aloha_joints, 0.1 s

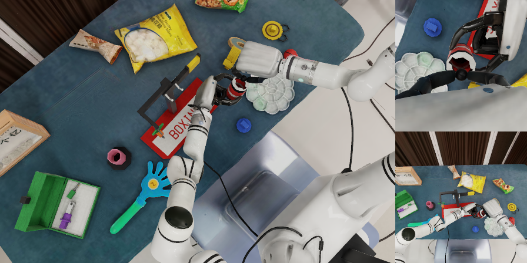R joints 48 -59 12 -126 -38 57 -56, 394 -165 183, 4 23 -97, 89 44 14, 16, tips 2 103 114, -13 119 145, -18 69 92, -34 75 80, -51 77 69. L joints -76 -110 -12 -49 86 30 -66, 393 -147 118, -52 -83 -20, 86 -50 -13, 50, tips 0 92 125, 16 136 147, 20 69 88, 37 74 78, 53 77 69. Camera 256 158 1052, 13 -14 -98, -69 -73 1
[-1.328, -1.923, -0.210, -0.864, 1.500, 0.521, -1.152, 0.48, 0.000, 0.092, 0.125, 0.016, 0.136, 0.147, 0.020, 0.069, 0.088, 0.037, 0.074, 0.078, 0.053, 0.077, 0.069, 0.835, -1.022, 0.210, -2.195, -0.660, 0.998, -0.971, 0.15, 0.002, 0.103, 0.114, -0.013, 0.119, 0.145, -0.018, 0.069, 0.092, -0.034, 0.075, 0.080, -0.051, 0.077, 0.069]

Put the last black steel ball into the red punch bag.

[-1.328, -1.923, -0.210, -0.864, 1.500, 0.521, -1.152, 0.00, 0.000, 0.092, 0.125, 0.016, 0.136, 0.147, 0.020, 0.069, 0.088, 0.037, 0.074, 0.078, 0.053, 0.077, 0.069, 0.849, -1.054, 0.206, -2.180, -0.644, 1.007, -0.985, 0.00, 0.002, 0.102, 0.114, -0.013, 0.119, 0.145, -0.018, 0.069, 0.092, -0.034, 0.075, 0.080, -0.051, 0.077, 0.069]
